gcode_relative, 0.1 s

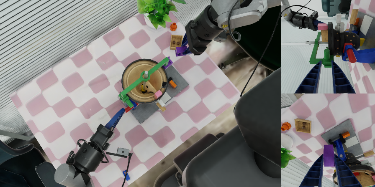R 391 -168 183, 13 22 -97, -87 49 -1, 24. L 337 160 174, 33 -94 1, 1 -1 -100, 23. Camera 153 208 1120, 20 -15 -97, -59 -81 0

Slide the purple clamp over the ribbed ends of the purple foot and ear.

T1 G91 G1 X-10.4 Y8.3 Z5.6 A-0.1 B0.1 C6.4 S0.0
T2 G91 G1 X0.0 Y0.0 Z0.0 A0.0 B0.0 C0.0 S21.9
